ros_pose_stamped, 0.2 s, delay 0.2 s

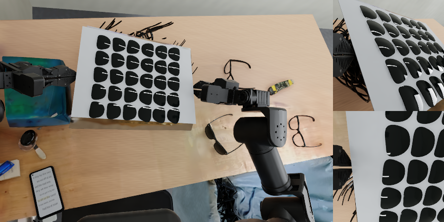R 492 -280 172, 44 31 -84, 90 -10 43, 4. L 524 147 202, 42 -66 -62, -74 15 -65, 3. Camera 161 2 900, 31 -21 -93, -8 -98 19
right_pose: {position: {x: 0.4920, y: -0.2799, z: 0.1719}, orientation: {x: 0.686, y: 0.671, z: 0.277, w: 0.044}}
right_gripper: {position: 0.0041}
left_pose: {position: {x: 0.5241, y: 0.1466, z: 0.2015}, orientation: {x: 0.488, y: -0.757, z: 0.434, w: 0.004}}
left_gripper: {position: 0.0027}

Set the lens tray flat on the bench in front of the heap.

right_pose: {position: {x: 0.4517, y: -0.2701, z: 0.1805}, orientation: {x: 0.653, y: 0.705, z: 0.273, w: 0.032}}
right_gripper: {position: 0.0032}
left_pose: {position: {x: 0.4582, y: 0.1339, z: 0.2003}, orientation: {x: 0.499, y: -0.738, z: 0.454, w: 0.010}}
left_gripper: {position: 0.0021}
